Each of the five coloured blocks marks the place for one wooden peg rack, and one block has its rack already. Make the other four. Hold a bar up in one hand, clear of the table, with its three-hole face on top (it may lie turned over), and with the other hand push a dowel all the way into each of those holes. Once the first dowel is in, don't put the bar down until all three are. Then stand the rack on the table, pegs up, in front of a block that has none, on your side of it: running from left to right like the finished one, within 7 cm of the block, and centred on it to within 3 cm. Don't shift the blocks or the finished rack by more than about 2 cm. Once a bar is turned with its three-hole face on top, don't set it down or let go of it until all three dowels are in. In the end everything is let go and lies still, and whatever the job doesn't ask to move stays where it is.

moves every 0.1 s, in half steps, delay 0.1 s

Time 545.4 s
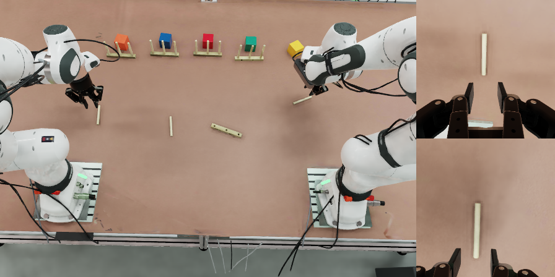C566 R610775428500600500460500592038e627626347 L389767400501598481600501509036e380624321

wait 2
R496522496500502500500
R490542492
R490544492500504500500
R486554492498506500500
R484558496498508502500
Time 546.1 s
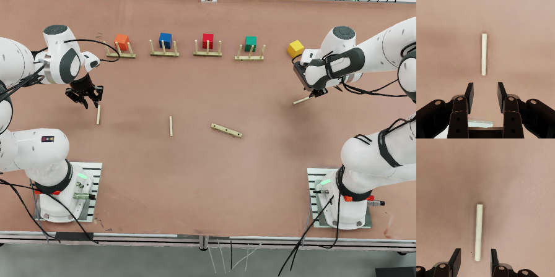C566 R610777426500600501459499591038e628626348 L389767400501598481600501509036e380624321

R484554500498508502500
R486552500496508502500
R490548502496506502500
R492542504496506500500
R496534508498506500500
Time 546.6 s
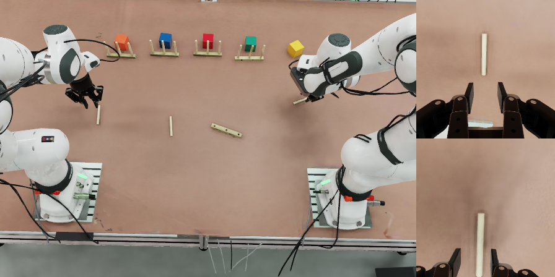C566 R608784425500600501460499592038e628628354 L389767400501598481600501509036e380624321

R496532510498506500500
R496532510498506500500
R496530510
R494530510
R492528510
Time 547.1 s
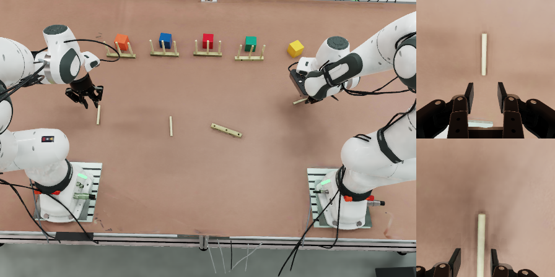C566 R609786425500600501461499592038e629629357 L389767400501598481600501509036e380624321

R492526510
R492524512
R492522512
R492522512
R492520512
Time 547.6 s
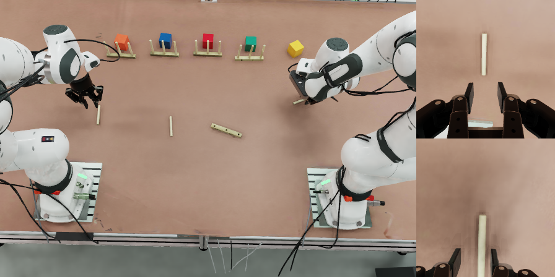C566 R609787424500600501461499592038e629630358 L389767400501598481600501509036e380624321

R492520512
R492520512
R492518512
R492518512
R494518512
R494516512
R496514510
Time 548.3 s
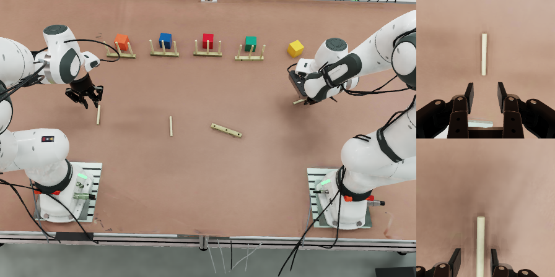C566 R608788425500600501462500592038e629630360 L389767400501598481600500509036e380624321

R496512510
R496510508
R496510508
R496510508
R496510508
R496510508
R496510508
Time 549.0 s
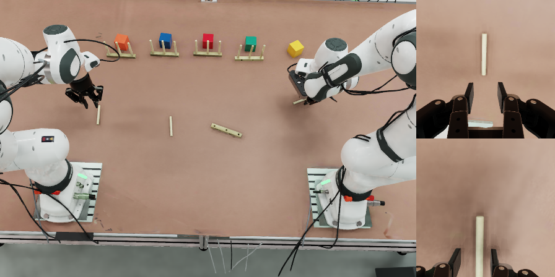C566 R608789425500600500462500593038e629631360 L389767400501598481600500509036e380624321

R496508506
R498506504
hold
hold
hold
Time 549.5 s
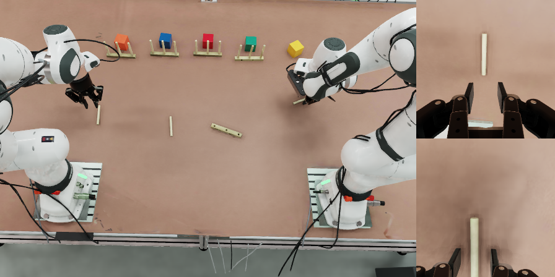C566 R608790426500600500463500593038e629632363 L389767400501598481600500509036e380624321

R500496498
R500496498
R500496498
R502496498
R502496498
R502496498
R502496498
R502496498
R502496498
R502496498
R502496498
R502496498
R502496498
R502496498
R502496498
R502496498
R502496498
R502496496
R502498496
R502500494
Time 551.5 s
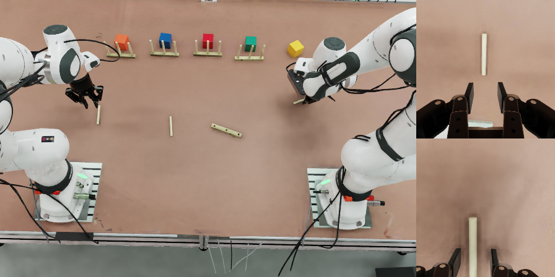C566 R607790427500600500463500593038e629632363 L389767400501598481600500509036e380624321

R502500494
R502500494
R502500494498500500462
R502500494498500500462
R502500494498500500464
R502500494498500500479
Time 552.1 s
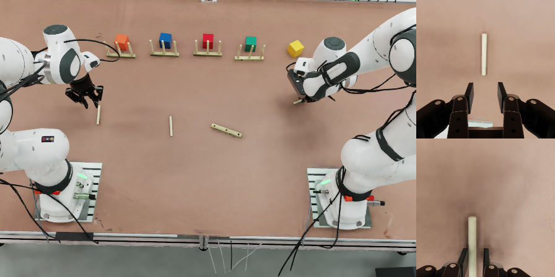C566 R607790427500600500463500593014e629631362 L389767400501598481600500509036e380624321

R502500494498500500492
R502500494498500500492
R502500494498500500492
R500500494
R500500496
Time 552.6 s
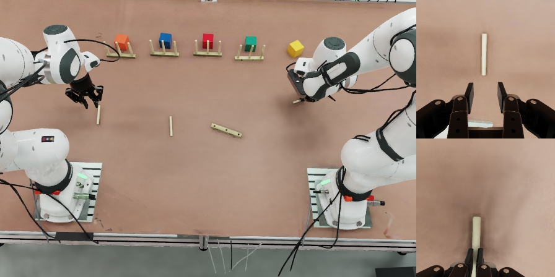C566 R608790426500600500463500593008e629631362 L389767400501598481600500509036e380624321

hold
hold
hold
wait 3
R498454498
R496408498
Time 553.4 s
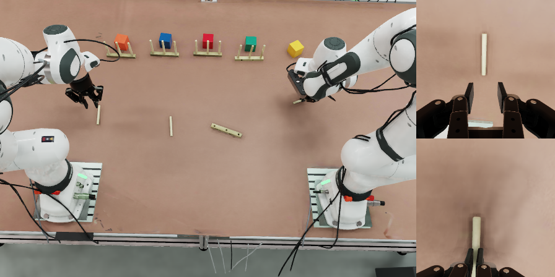C566 R608790426500600499463501593008e629631361 L389767400501598481600500509036e380624321

R476386498502490500492
R458380498504484498492
R434412491506476498492
R416448485504474498492
R408478483502472500492
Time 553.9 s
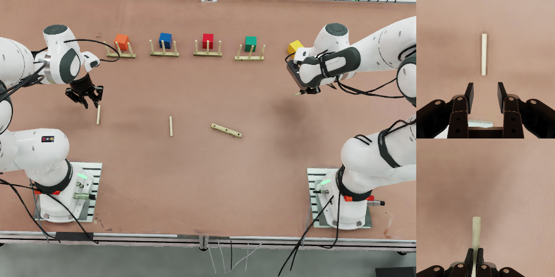C566 R601773425500600499457501590008e626626345 L389767400501598481600500509036e380624321

R402496485500472502492
R400502491498472502492
R396502497498470504492
R414502505498476504492
R410504509498476504492
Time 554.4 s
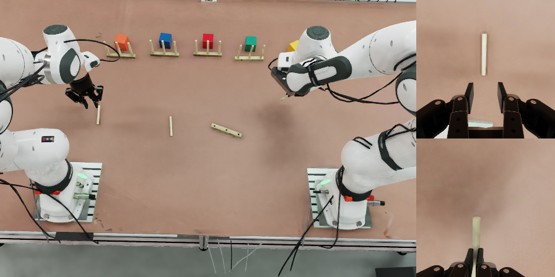C566 R586770420501600501442500581008e622625341 L389767400501598481600500509036e380624321

R404506511498474502492
R392508509498470502492
R408510513498476502492
R404510511496476502492
R402512511496476502492
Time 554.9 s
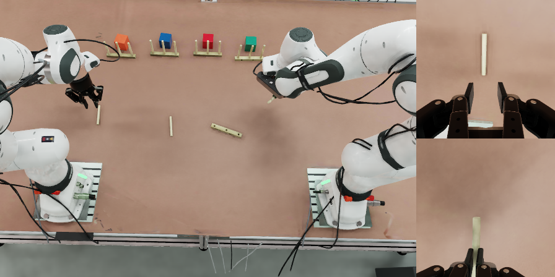C566 R572770418500600501430500571008e620626344 L389767400501598481600500509036e380624321

R392510511498472500492
R408512511498478502492
R402512509498478502492
R400512509498478500492
R388512509498474500492
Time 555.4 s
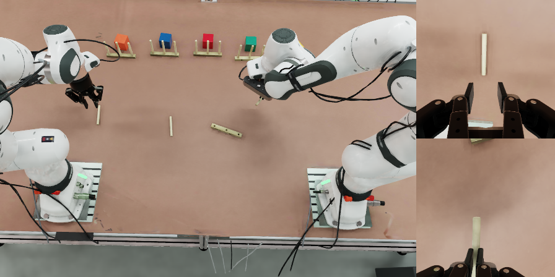C566 R558770416500600501419500559008e618628349 L389767400501598481600500509036e380624321

R404512511498482500492e467526558
R400512509498480502492e463528558
R400514511498478500492
R392514509498474500492
R412516515498478500492
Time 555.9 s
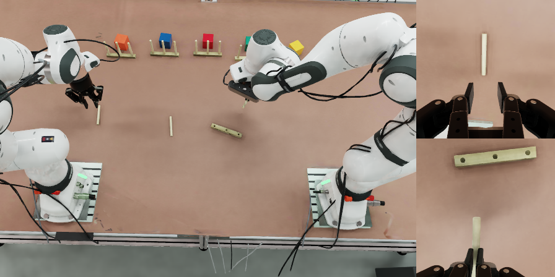C566 R543769413500600500412500547008e614630353 L389767400501598481600500509036e380624321

R410520517498478500492
R406522517498474500492
R394522513500470498492
R410520513500476500492
R404522511498476500492
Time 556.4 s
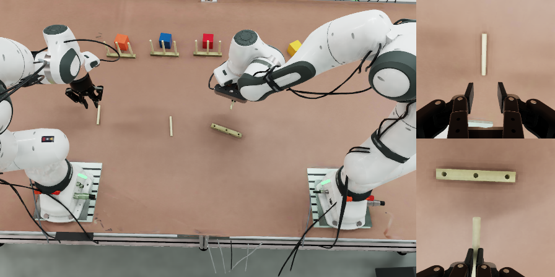C566 R528768412500600500406500533008e610633359 L389767400501598481600500509036e380624321

R400522511498474500492
R390520511500472498492e436552549
R406522511500478500492e442548541
R404524511500476498492
R404526513500474498492
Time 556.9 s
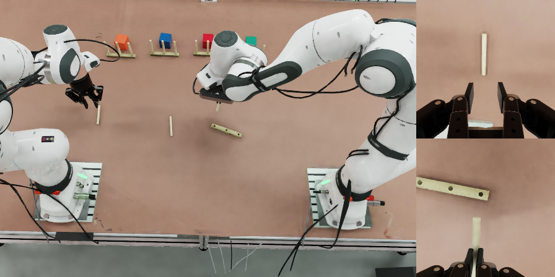C566 R513767409499600499402499519008e603638363 L389767400501598481600500509036e380624321

R396528515502472498492
R414530519502478498492
R410532519502478498492
R406534517502474498492
R394532517502472498492
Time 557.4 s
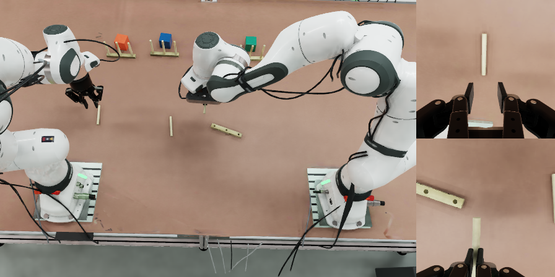C566 R499767407499600499400499504008e596643367 L389767400501598481600500509036e380624321

R412532517502478498492
R408540515500478498492e426574523
R404550515502476498492e420582521
R414550517502478498492
R424572515502484496492
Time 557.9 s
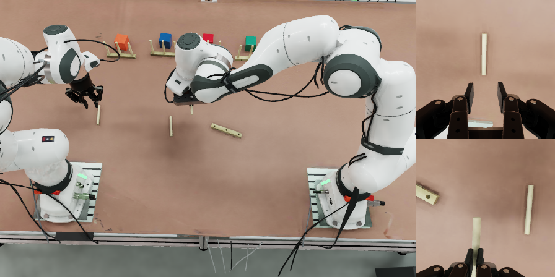C566 R485767405499600499401499488008e588650369 L389767400501598481600500509036e380624321

R440590519502488496492
R460586526504492496492
R472590528504494496492
R480584528504496498492
R484578528506498498492
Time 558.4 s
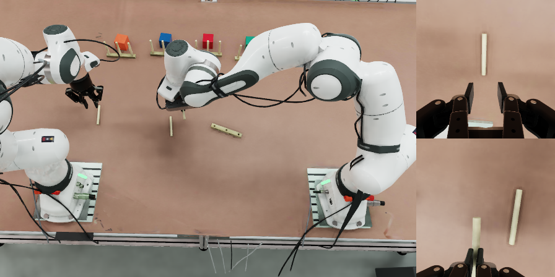C566 R478775404500600497402499482008e581658371 L389767400501598481600500509036e380624321

R484572526506498500492
R482566526508498500492
R482562524508498500492e468542500
R482560524508500500492
R482556522506500500492
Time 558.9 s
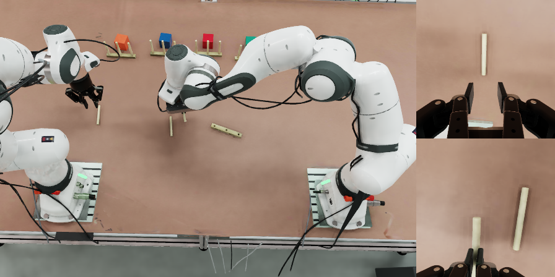C566 R478781405500600497402500482008e580661372 L389767400501598481600500509036e380624321

R482554518
R482552518
R482552518
R482552518
R484550518
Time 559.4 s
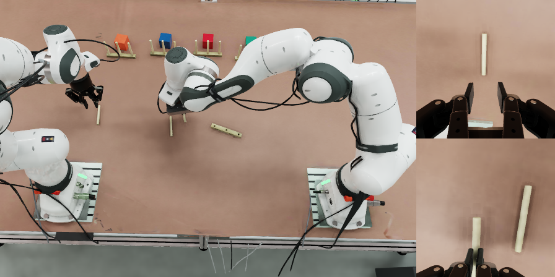C566 R478784405501600498402500482008e579663372 L389767400501598481600500509036e380624321

R484546518
R484544518
R484542518
R484540518
R486538514
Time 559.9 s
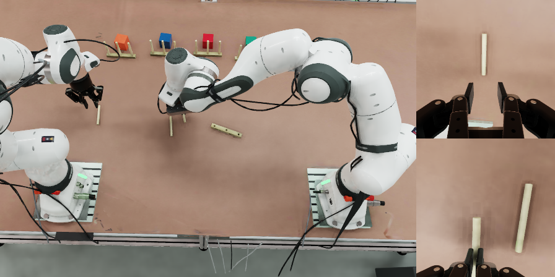C566 R477785406500600498402500482008e578664372 L389767400501598481600500509036e380624321

R488532510
R492522508
R496514508
R498512508
R500512508
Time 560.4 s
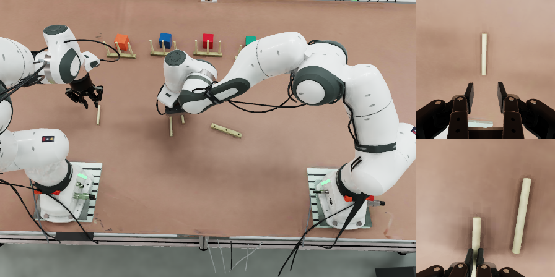C566 R476788407500600498402499482008e576666373 L389767400501598481600500509036e380624321

R500512508
R500512506
R500512506
R502514506
R502514506
R502514506
R502514506
R502514506
R500512506
R498510504
R498504504
R498502502
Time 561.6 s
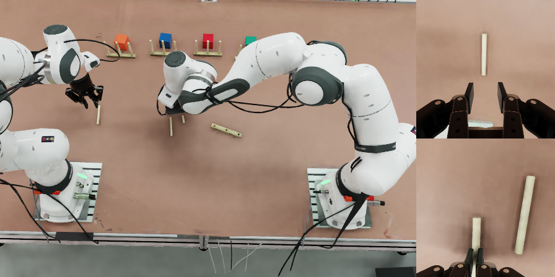C566 R476790407500600499402500481008e576667373 L389767400501598481600500509036e380624321

hold
hold
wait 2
R498498502502500500520
R498498502502500500520
R500498500502500500520
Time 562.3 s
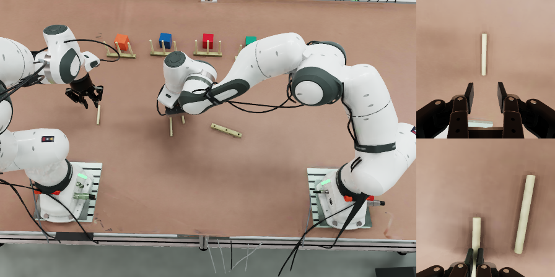C566 R476790407500600499402500481013e576667373 L389767400501598481600500509036e380624321

R500498500500500500510
R500496500
R502496500
R502468500
R502440500
R508424496498498498500
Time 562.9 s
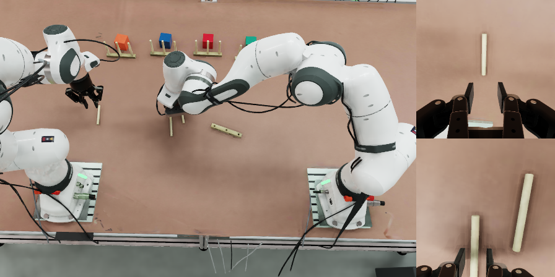C566 R475789408500600500402500481028e576667373 L389767400501598481600500509036e380624321

R518414490494494494500
R530424480488488490500
R536440474482484488500
R542460472476478488500
R544472470472476488500
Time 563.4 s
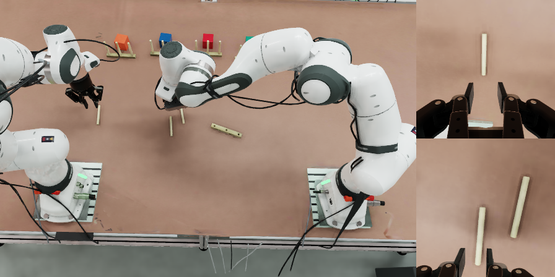C566 R476778409503600500403503475028e578663371 L389767400501598481600500509036e380624321

R544482468470474486505
R542486466470472486505e504506510
R538490464468472486506e498512510
R534494464468470486500
R534496466468470486500
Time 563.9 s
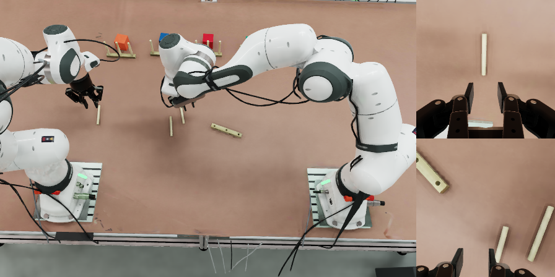C566 R485775406514598489410509457033e579663373 L389767400501598481600500509036e380624321

R534498466468470486500
R532498464468470488500
R530496462466472488500
R528494462466472488505
R528492462466472486505
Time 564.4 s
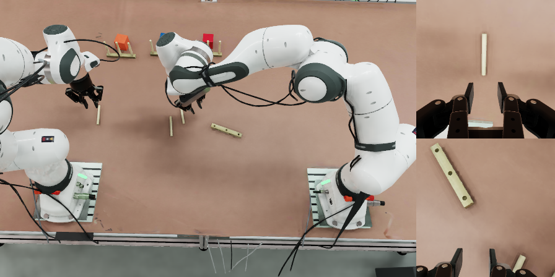C566 R492776404528594481421511439034e577667374 L389767400501598481600500509036e380624321

R528492464466470486506
R528492464466470486500
R526492466470472488500e490550520
R522492470472476490500e494548522
R520492476476478492500
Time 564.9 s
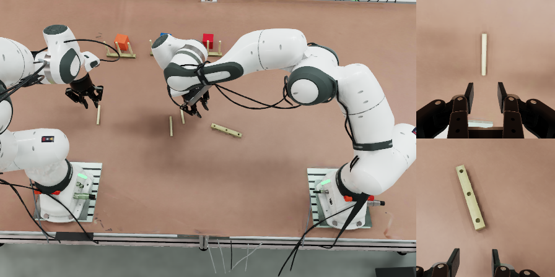C566 R499776400542587474435508424041e574674376 L389767400501598481600500509036e380624321

R514492486480486496500
R514492490482486496500
R516490488482486494500e504534520
R520488486482484494500e504536522
R518488482482484494500
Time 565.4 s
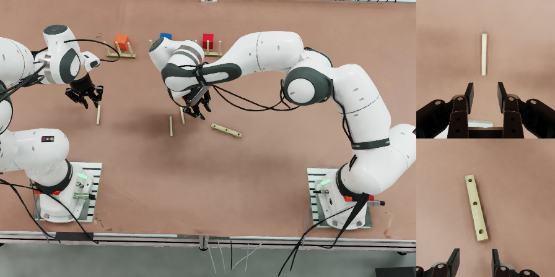C566 R502777399549583472444506418041e573679377 L389767400501598481600500509036e380624321

R512490486484490498500
R508490490486494498500
R504488492490496500500
R504486492492496500500
R502486490492496500500
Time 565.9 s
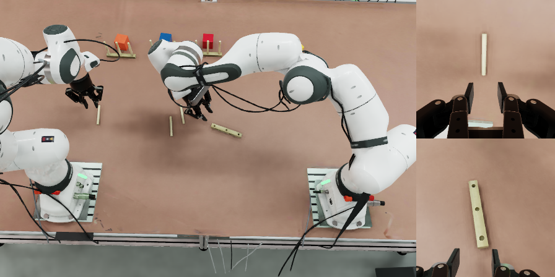C566 R503777398551581471447503415041e573683379 L389767400501598481600500509036e380624321

R504484490492496500500
R504486490492498500500
R504486490492498500500
R504486490492498500500
R504486490492498500500
R504486490492498500500
R504486490492498500500
R502488492494498500500
R502492496
hold
